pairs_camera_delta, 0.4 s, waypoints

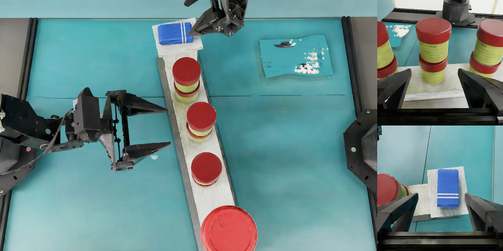R 8 -218 648, -68 29 67, -13 -95 28, 64. L -55 2 649, 97 -8 22, 14 95 -29, 63. Camera 797, -1 -29 -96

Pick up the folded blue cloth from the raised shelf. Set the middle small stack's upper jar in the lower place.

R: position x=-13 y=-1 z=+27 rotation rx=-0.2 ry=-1.2 rz=-0.1 grip=+1 | L: position x=+0 y=-2 z=+4 rotation rx=-0.4 ry=-0.5 rz=-0.6 grip=+1
